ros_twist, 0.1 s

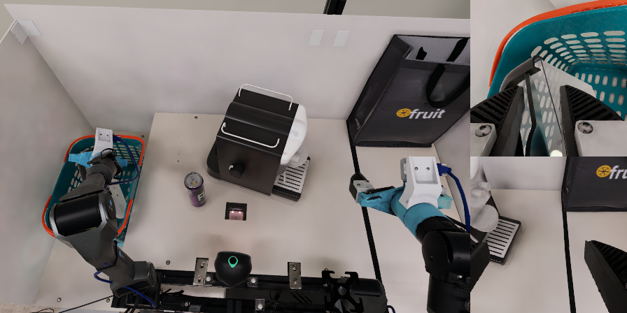R 206 -291 493, 79 -2 -62, 1 -100 5, 93. L 374 516 226, 48 55 -68, 21 -83 -52, 32. Camera -93 28 1072, 51 2 -86, 5 -100 1

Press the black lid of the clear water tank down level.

right_twist: {linear: {x: 0.000, y: 0.000, z: 0.000}, angular: {x: 0.00, y: 0.00, z: 0.00}}
right_gripper: {position: 0.093}
left_twist: {linear: {x: -0.007, y: -0.001, z: -0.004}, angular: {x: 0.27, y: 0.28, z: -0.20}}
left_gripper: {position: 0.031}
